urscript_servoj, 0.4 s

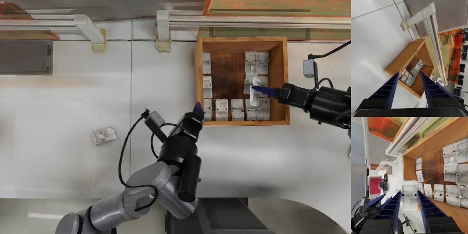R joints -48 -66 52 -109 -91 30 -42, 426 -56 224, 40 71 -58, 0 -63 -77, 45. L joints -11 46 -23 -149 20 83 -24, 357 142 224, 67 -19 -71, 58 -46 67, 61. Camera 303 204 952, 5 -2 -100, 0 -100 2
servoj([-0.8399, -1.1580, 0.9041, -1.9010, -1.5880, 0.5216, -0.7376]) # right
rq_move(145) # right
servoj([-0.1977, 0.8075, -0.4045, -2.5923, 0.3520, 1.4518, -0.4123]) # left
rq_move(104) # left

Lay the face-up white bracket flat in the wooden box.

servoj([-0.9829, -1.1210, 0.9764, -1.9139, -1.3517, 0.6614, -0.4970]) # right
rq_move(186) # right
servoj([-0.5849, 0.7571, -0.6566, -2.5264, 0.3677, 1.9087, -0.7895]) # left
rq_move(102) # left
